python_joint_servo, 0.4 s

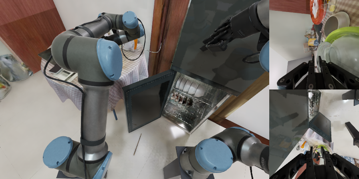R joints -66 -49 -109 -74 98 140, 334 -269 1005, 48 36 -80, -83 46 -30, 32. L joints -104 -125 -63 -135 151 -53, 595 268 820, -15 94 -31, -2 -32 -95, 18. Camera -111 -2 1273, 63 2 -78, 2 -100 0
right.servo_j([-1.156, -0.850, -1.903, -1.295, 1.706, 2.448])
right.gripper.move(0.032)
left.servo_j([-1.809, -2.177, -1.105, -2.358, 2.631, -0.919])
left.gripper.move(0.018)

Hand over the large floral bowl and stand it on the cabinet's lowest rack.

left.servo_j([-1.810, -2.165, -1.127, -2.334, 2.625, -0.906])
left.gripper.move(0.014)
